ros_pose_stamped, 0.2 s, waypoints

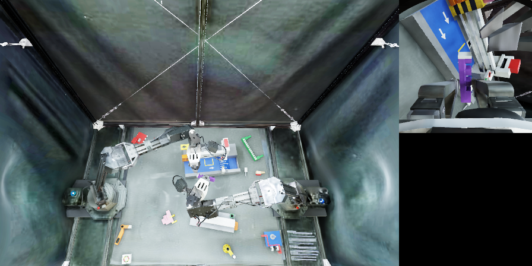R 72 -37 134, 75 -29 -59, 51 -32 80, 16. L 112 15 168, -53 -16 -83, 84 1 -54, 25. Camera -204 28 1219, 43 -3 -90, -1 -100 3
right_pose: {position: {x: 0.0722, y: -0.0371, z: 0.1344}, orientation: {x: 0.763, y: 0.462, z: 0.279, w: 0.356}}
right_gripper: {position: 0.0162}
left_pose: {position: {x: 0.1118, y: 0.0147, z: 0.1679}, orientation: {x: -0.659, y: -0.694, z: 0.250, w: 0.143}}
left_gripper: {position: 0.0247}

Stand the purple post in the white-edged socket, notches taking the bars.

right_pose: {position: {x: 0.0714, y: -0.0343, z: 0.1426}, orientation: {x: 0.767, y: 0.456, z: 0.288, w: 0.347}}
right_gripper: {position: 0.0000}
left_pose: {position: {x: 0.1046, y: 0.0146, z: 0.1777}, orientation: {x: -0.666, y: -0.687, z: 0.256, w: 0.139}}
left_gripper: {position: 0.0237}
